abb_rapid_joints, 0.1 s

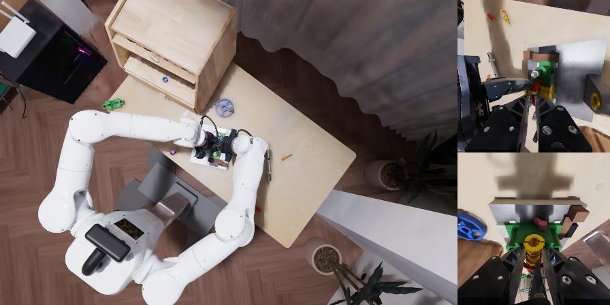R joints 5 -71 -42 -54 -122 12 -64, 482 -58 108, -18 46 -87, -92 -38 -1, 26. L joints -8 -69 28 -85 -7 -7 -42, 475 -42 134, 16 -37 -91, -36 84 -41, 7. Camera 429 -148 1280, 4 3 -100, 58 -81 0
T_ROB_R: MoveAbsJ [5.3,-70.7,-42.3,-53.7,-122.3,11.7,-63.6], vmax, fine, tool0;
T_ROB_R: g_MoveTo 25.8;
T_ROB_L: MoveAbsJ [-8.3,-68.5,27.9,-85.0,-7.4,-7.5,-42.1], vmax, fine, tool0;
T_ROB_L: g_MoveTo 6.7;

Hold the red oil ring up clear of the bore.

T_ROB_R: g_MoveTo 40.8;
T_ROB_L: g_MoveTo 0.0;
